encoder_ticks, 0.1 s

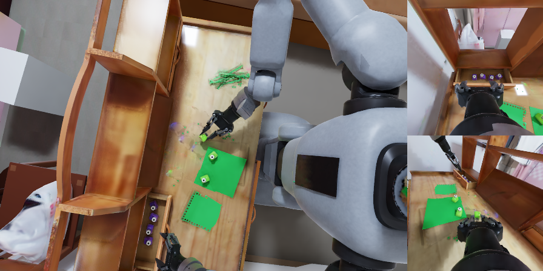R joints 12 37 -116 127 52 3 42, 323 -66 45, 58 55 -60, 78 -59 21, 24. L joints -31 -4 102 -124 -104 15 -39, 440 328 88, 60 -2 -80, -5 -100 -1, 86. Camera 321 -28 992, 0 -4 -100, -99 -11 0
2187,2471,731,3497,2645,2087,2531,24,1699,2000,3210,639,863,2223,1610,86

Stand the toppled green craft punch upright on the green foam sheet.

2269,2443,696,3497,2469,2004,2411,12,1787,1975,3280,610,979,2033,1593,101
